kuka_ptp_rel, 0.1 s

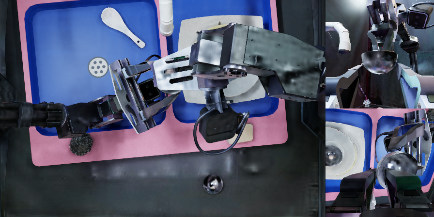R joints -10 5 -17 4 89 -110, 57 -44 276, -4 21 -98, -18 96 21, 7. L joints -4 25 37 157 98 13, 47 -15 263, 33 -75 58, -92 -40 1, 52. Camera -2 0 859, -1 -1 -100, 0 -100 1

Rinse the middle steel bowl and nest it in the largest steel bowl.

R: GRIP(1.1)
L: PTP_REL {A1 0.03, A2 0.00, A3 0.00, A4 0.13, A5 -0.04, A6 0.00}
L: GRIP(62.8)
